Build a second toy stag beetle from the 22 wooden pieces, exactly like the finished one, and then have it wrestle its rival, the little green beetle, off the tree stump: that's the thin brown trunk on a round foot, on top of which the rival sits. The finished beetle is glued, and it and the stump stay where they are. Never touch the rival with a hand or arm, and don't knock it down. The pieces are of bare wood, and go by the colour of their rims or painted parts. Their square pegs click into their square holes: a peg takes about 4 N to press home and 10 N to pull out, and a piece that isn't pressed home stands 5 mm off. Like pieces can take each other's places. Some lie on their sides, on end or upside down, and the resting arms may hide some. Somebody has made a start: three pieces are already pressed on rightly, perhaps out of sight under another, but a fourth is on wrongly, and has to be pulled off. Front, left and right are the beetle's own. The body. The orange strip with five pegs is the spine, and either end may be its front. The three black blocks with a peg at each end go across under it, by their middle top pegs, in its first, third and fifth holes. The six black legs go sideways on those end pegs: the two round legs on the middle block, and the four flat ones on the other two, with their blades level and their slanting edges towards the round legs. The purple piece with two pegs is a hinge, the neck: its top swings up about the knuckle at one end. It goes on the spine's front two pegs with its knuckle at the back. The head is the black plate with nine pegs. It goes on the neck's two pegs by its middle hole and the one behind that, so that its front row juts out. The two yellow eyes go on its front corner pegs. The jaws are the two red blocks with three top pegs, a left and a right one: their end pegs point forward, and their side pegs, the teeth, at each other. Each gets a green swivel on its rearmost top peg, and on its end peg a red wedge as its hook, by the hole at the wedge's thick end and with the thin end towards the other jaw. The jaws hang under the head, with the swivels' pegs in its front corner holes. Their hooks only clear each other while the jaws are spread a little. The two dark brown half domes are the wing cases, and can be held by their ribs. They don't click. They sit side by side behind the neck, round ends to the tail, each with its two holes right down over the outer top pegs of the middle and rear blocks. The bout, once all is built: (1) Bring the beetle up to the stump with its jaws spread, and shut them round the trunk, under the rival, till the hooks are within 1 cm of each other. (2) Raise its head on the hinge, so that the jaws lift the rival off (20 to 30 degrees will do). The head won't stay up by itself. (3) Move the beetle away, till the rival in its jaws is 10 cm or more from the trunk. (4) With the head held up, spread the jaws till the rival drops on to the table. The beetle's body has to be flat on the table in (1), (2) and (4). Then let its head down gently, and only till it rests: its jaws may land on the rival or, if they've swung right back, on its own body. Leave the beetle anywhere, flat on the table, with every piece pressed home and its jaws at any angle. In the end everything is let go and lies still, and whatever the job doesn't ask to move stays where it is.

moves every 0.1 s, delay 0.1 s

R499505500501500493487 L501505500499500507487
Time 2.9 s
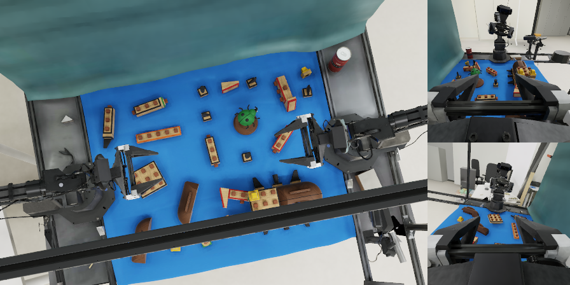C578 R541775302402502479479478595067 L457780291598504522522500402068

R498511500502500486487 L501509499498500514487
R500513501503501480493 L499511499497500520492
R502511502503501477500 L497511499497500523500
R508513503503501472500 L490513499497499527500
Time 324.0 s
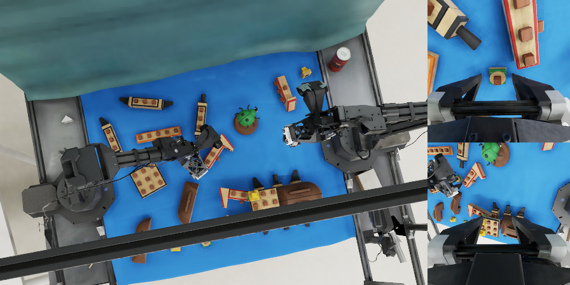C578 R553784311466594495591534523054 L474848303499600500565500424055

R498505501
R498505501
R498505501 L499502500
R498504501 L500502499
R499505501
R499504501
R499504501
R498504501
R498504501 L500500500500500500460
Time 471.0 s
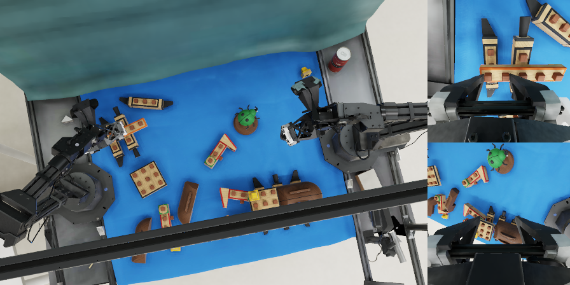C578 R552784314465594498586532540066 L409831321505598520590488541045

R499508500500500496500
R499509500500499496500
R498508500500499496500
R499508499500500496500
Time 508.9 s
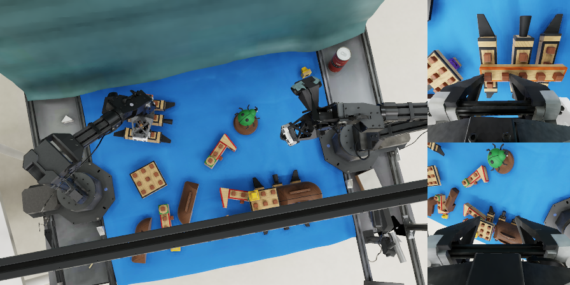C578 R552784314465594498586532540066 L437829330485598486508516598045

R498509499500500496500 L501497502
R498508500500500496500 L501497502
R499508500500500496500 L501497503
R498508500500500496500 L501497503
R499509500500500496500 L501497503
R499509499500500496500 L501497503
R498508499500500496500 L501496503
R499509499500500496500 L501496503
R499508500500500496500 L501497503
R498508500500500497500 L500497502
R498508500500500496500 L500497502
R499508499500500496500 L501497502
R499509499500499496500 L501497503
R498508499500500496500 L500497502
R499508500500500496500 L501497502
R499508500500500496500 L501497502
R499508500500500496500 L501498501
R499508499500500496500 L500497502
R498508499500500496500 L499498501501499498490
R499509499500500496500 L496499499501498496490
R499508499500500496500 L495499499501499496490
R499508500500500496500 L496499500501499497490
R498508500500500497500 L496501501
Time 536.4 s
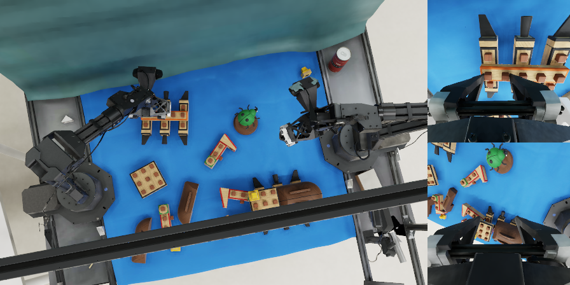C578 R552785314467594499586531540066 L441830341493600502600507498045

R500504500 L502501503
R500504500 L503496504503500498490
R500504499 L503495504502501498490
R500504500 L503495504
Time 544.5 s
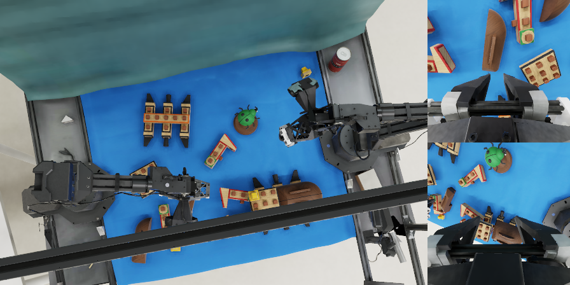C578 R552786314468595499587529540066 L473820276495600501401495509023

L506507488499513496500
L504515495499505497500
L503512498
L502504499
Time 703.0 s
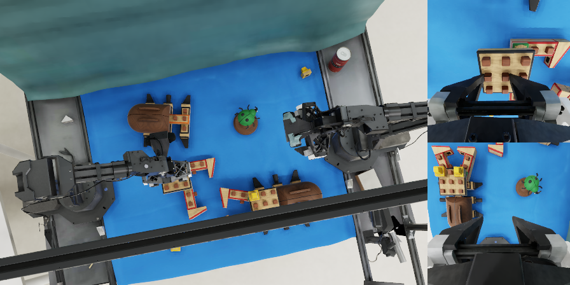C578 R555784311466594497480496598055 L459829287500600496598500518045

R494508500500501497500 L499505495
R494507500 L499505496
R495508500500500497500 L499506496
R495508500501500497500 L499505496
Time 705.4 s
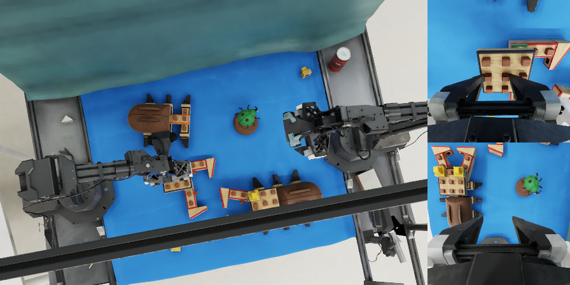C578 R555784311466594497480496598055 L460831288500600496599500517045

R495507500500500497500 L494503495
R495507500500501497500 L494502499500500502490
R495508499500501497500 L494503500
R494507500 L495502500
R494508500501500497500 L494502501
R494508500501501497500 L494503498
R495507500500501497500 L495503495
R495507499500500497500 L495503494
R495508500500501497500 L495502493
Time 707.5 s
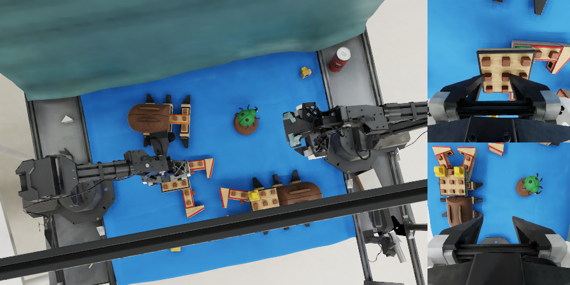C578 R555784311466594496480497598055 L458833288498600496598502517045

R494508500501501497500 L498507494
R495507499500500497500 L496509493498501503490
R495507500500501497500 L500500500500500500490
R494507500500501497500
R494508500500501497500 L500501498
R495508499500500497500
R495508499500500497500 L500500500497501501490
R495508499500501497500 L502499502494500501490
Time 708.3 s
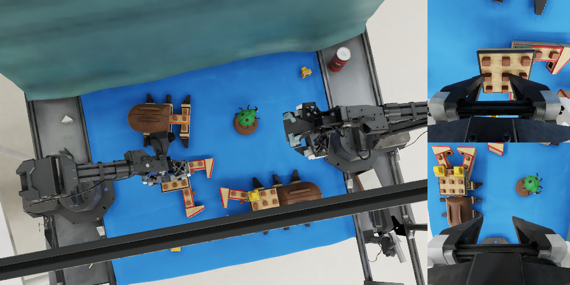C578 R555784311467594497480496598055 L458833288498600496599502517045

R494507500500501497500 L500499504495502501490
R494507500500501497500 L499500503497505501490
R495509500500501496500 L497500503499509501490
R495508500501500497500 L496500504499512501490
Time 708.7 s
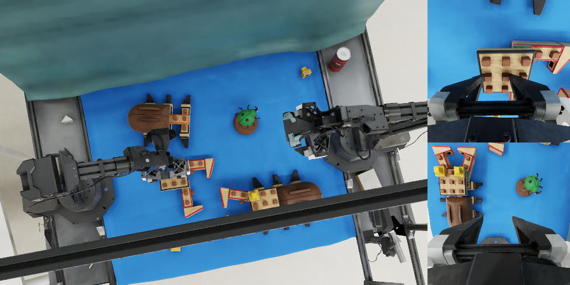C578 R555784311466594497480496598055 L457833290498600492599503512045

R494508500501501497500 L495501506500514501490
R495507500500500497500 L495501506500515501490
R495508500500501497500 L497500505499516501490
R494508500500501497500 L498502505499516501490
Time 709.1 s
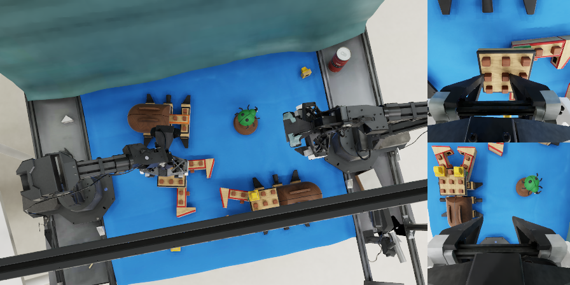C578 R555784311466594497480496598055 L456833292496600493600503494045

R495508500500501497500 L498504505499515501490
R495508500500500496500 L499503504499514501490
R495508500501500496500 L500502504499511501490
R495507500500501497500 L499501502499509501490
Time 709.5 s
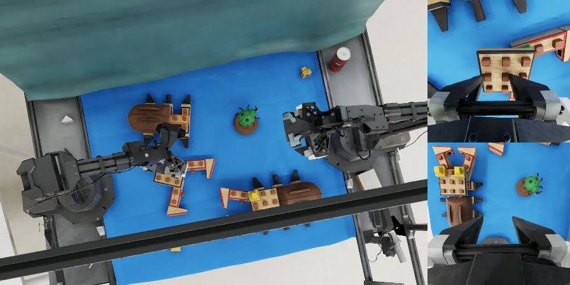C578 R555784311467594496480497598055 L455833295495600493597503476045

R494507500 L500501501499505501490
R494508501500501497500 L501501499499503501490
R494507500501501497500 L501501498
R495508500501501497500 L502500498
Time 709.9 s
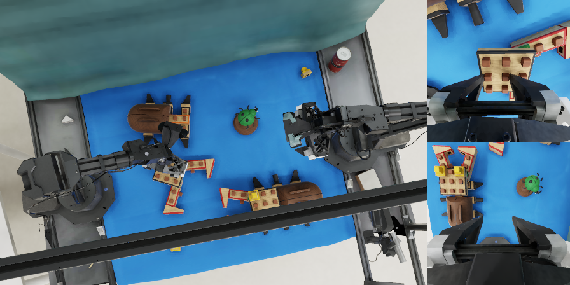C578 R555784311467594496480497598055 L454833295495600493595503470045

R494508500500501497500 L500500500500500500490
R494507499500501497500 L500500500
R495508499500500497500
R494508499500501497500
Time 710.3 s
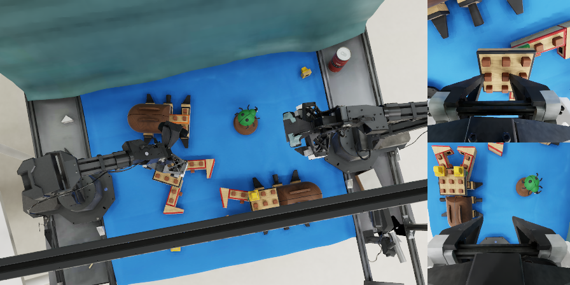C578 R555784311467594497480496598055 L454833296495600493595503470045

R494508500500501497500
R495507500500501497500
R494508500500501497500
R495507500500501497500
R495507500500501497500
R494507500
R495508500500500497500
R495507500501500497500
R495508500501501496500
R495507500501501497500
R494508500500501497500
R495507500500500497500
R495507500
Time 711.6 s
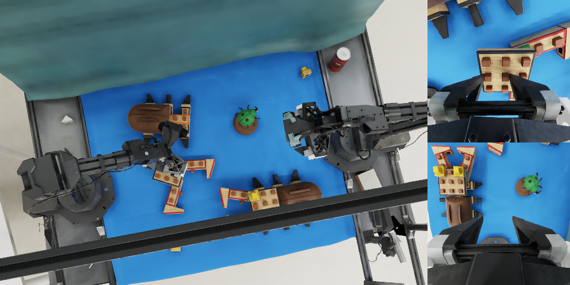C578 R555784311467594497480496598055 L454833296495600493595503470045

R494507499500500497500
R495508500500501497500
R495507499500501497500
R494507500500501497500
R495507499500500497500
R494507500
R494507500500501497500
R494507500501501497500
R494508500501501497500
R495508499500501497500
R494507499500500497500
R494507499
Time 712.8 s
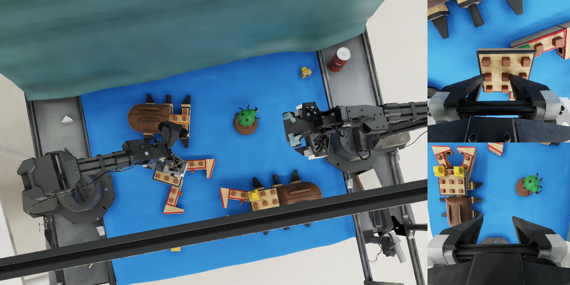C578 R555784311467594497480496598055 L454833296495600493595503470045

R494508500500501497500 L501494499501500499490
R494508500500501497500 L502487499502500498490
R495507500500501497500 L502484498503500498490
R495508500500500497500 L504481498503499497490
R495507500500501497500 L504481499503499497490
R495508500501501497500 L505480500503499496490
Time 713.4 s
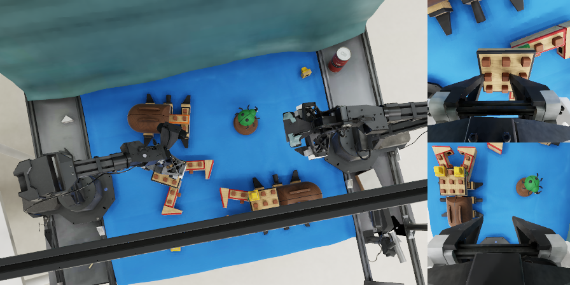C578 R555784311467594496480497598055 L453831294494600495595504469045

R494508500501501497500 L507483500503499496490
R494507500500501497500 L508487502502499496490
R495507499500500497500 L507490503502499496490
R494508500500501497500 L509490503502499496490
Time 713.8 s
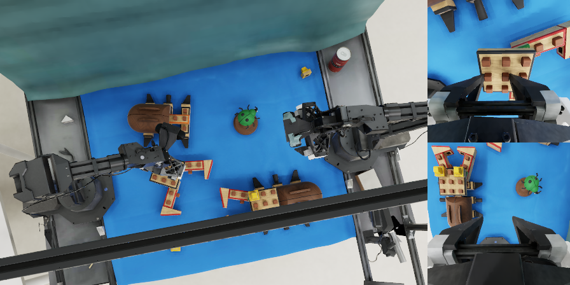C578 R555784311466594497480496598055 L453828294494600496595504470045

R495508499500501497500 L508491502501499497490
R495508500500501496500 L509490502501499496490
R495508500500501497500 L508492502501500496490
R495507499500500497500 L508492502501500496490
R494507499 L507492502501499497490
R494508500501501497500 L507492502501499497490
R495508499500501497500 L508492503502500496490
R495507501500501497500 L507492503501499497490
R495508500500501497500 L507492502501499497490
R495508500500501497500 L507491502501499497490
R495508500501501497500 L508492502501500497490
R495507499500500497500 L508492502501500497490
R494507500 L508492502501499497490
R494508500500501497500 L508492502501499496490
R495507500501501497500 L507493503501499497490
R495507500501501497500 L506493502501499497490
R494508500500500497500 L507492502501499497490
R495508500500500497500 L507492502501499497490
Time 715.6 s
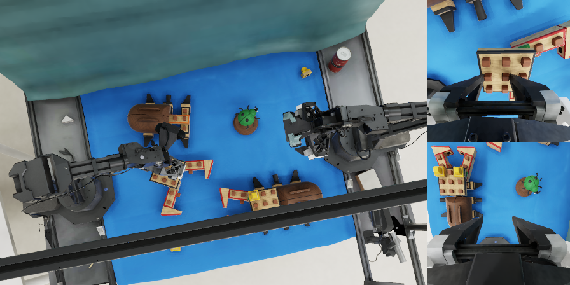C578 R555784311466594497480496598055 L453828294495600496595504470045

R495507500500500497500 L507492502501500497490
R495507499500501497500 L508492502501500496490
R495508499500501496500 L507492502502499497490
R495508500500501496500 L506485502501499497490
R495507500501501497500 L507478502501500497490
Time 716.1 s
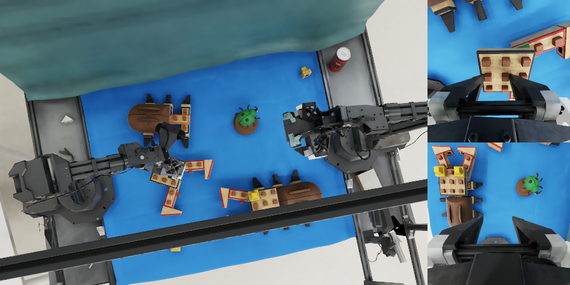C578 R555784311467594497480496598055 L453828294495600496595504470045

R494507500 L512470509501498496490
R494508500500501497500 L515467514501497496490
R495508499500500497500 L521467529502494496490
R494507500500501497500 L526469541502492496490
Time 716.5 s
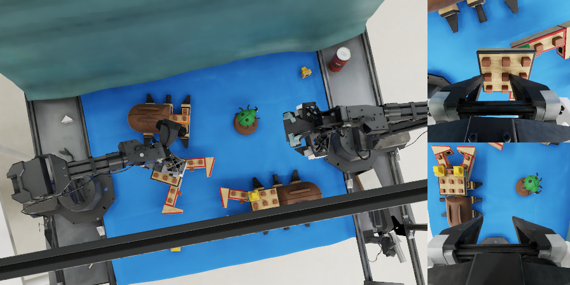C578 R555784311467594497480496598055 L455821296495600496596504471045

R494507500500501497500 L527474551502491497490
R494507500500501497500 L526476557502491497490
R494507499500500497500 L522477560501490497490
R495507500500501497500 L519478562502490497490
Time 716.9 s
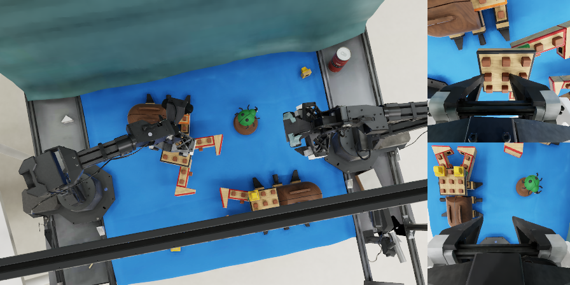C578 R555784311467594497480496598055 L463814311497600496598502480045

R494506500 L513481562502490497490
R495508500500501497500 L510483561502491497490
R494507500 L507489554503492497490
R494507499 L504496548503493497490
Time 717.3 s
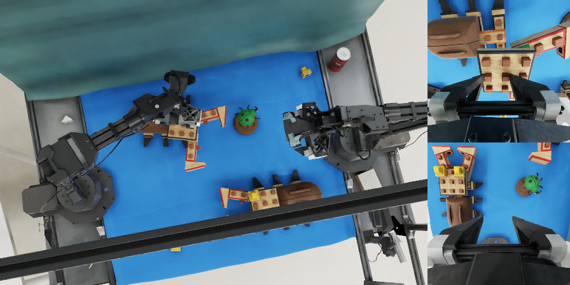C578 R555784311467594497480496598055 L467811331497600495599502490045

R494507500500501497500 L504507529503496497490
R495508500500501497500 L504515516502498497490
R494508500501501497500 L505516508502499497490
R495508500500500497500 L501516505
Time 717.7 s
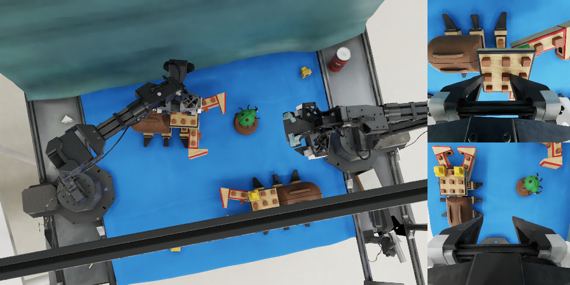C578 R555784311467594497480496598055 L467816339498600496600502494045

R494508500500500497500 L501507505
R494507500500501497500 L501499505
R495507500501501497500 L502495504
R495507500500501497500 L502494504
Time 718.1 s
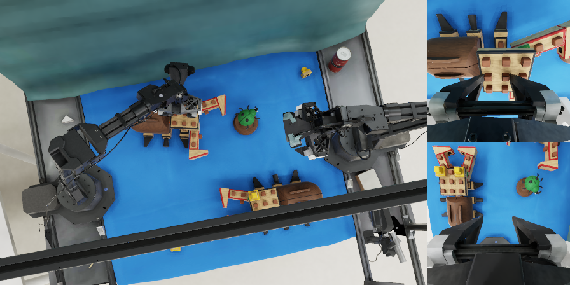C578 R555784311467594496480497598055 L467820339498600496600502495045

R495507500500501497500 L502493504
R495507501500501497500 L502494505
R494507499500500497500 L501493505
R494508500501501497500 L502493504
R494507500 L502493504
R495508500500501497500 L502492505502499498490
R494507499 L502494504
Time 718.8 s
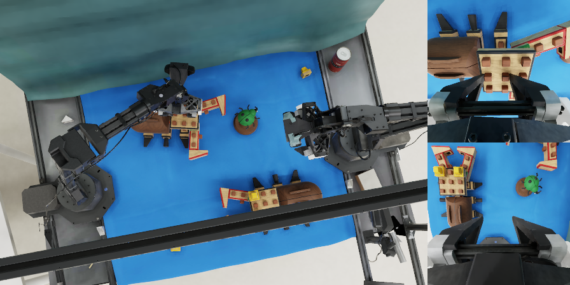C578 R555784311466594497480496598055 L467821339498600496600502495045

R494507499500500497500 L501494505
R494508500500500497500 L502493504
R495507499500500497500 L502493504
R495507500501500497500 L502493503
R494507500 L503491504502499498490
R495508500500501497500 L502491504502499498490
R495507500500501497500 L502493504
R495507500500501497500 L504493504502499498490
R494508500501500497500 L503492505502499498490
R495508499500500497500 L503493504502499498490
R495507500500501497500 L502492504502499498490
R495508500500501497500 L503491504503499498490
R495507500500501497500 L503491505503499498490
R495507500501500497500 L502492504502499498490
